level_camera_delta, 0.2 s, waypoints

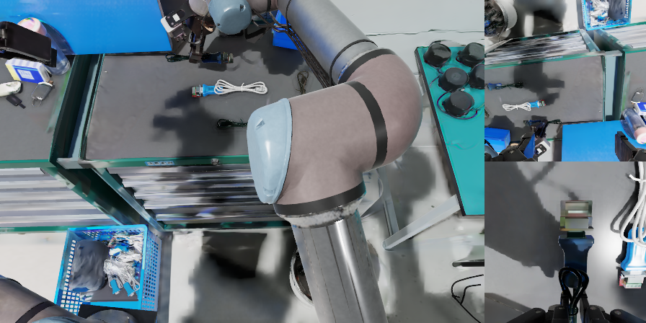R -160 697 663, -31 95 -1, 2 0 -100, 14. L -311 335 326, 7 88 48, -99 1 12, 88. Camera 751, -3 90 44, 100 4 0

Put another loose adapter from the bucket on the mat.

R501522499500500500486 L500500500500500500501
